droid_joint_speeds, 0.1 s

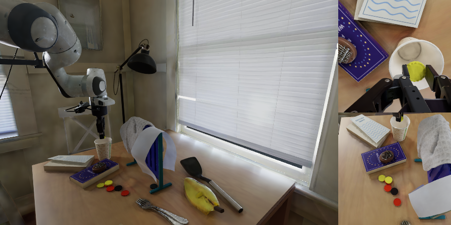R joints 13 42 24 -93 -23 129 79, 574 378 136, -1 -1 -100, 52 85 -1, 30. Camera 192 -506 481, 69 69 -24, 71 -71 -1

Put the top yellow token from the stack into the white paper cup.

[0.03, 0.11, -0.04, 0.03, -0.03, 0.08, 0.02, 1.00]
